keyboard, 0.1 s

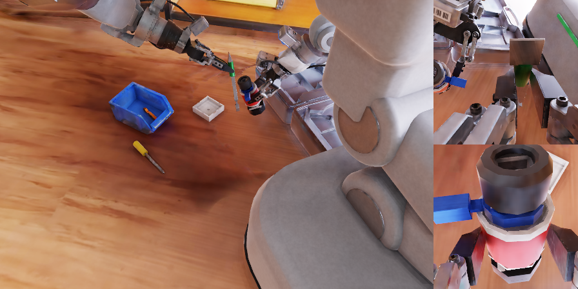R 106 724 833, -59 80 9, 12 -3 99, 52. L 35 556 741, 87 47 -14, 7 -39 -92, 14. Camera 867, 0 75 66, 100 0 0

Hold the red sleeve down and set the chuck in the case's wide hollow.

R> d2 r3 w6 i1 l1 x41 L> d2 f1 k1 x14
